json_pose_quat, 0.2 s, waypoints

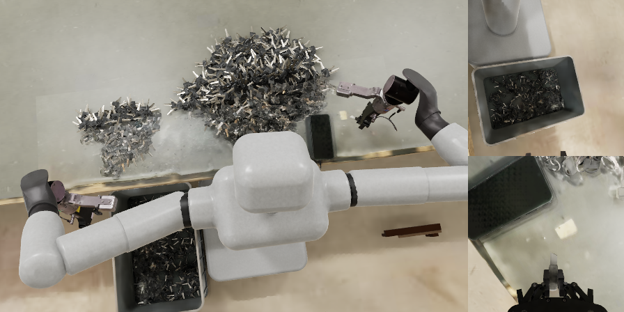R 250 -387 68, -4 13 -99, 86 -50 -11, 11. L 24 540 62, -32 -21 -93, -94 17 28, 41. Camera -52 95 1350, 18 -3 -98, -12 -99 0
{"right": {"position": [0.250, -0.387, 0.068], "rotation": [0.069, -0.867, -0.494, -0.014], "gripper": 0.011}, "left": {"position": [0.024, 0.540, 0.062], "rotation": [0.191, 0.643, -0.741, -0.026], "gripper": 0.041}}

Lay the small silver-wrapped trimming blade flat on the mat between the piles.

{"right": {"position": [0.248, -0.350, 0.078], "rotation": [0.099, -0.851, -0.515, -0.028], "gripper": 0.000}, "left": {"rotation": [0.191, 0.643, -0.741, -0.027]}}
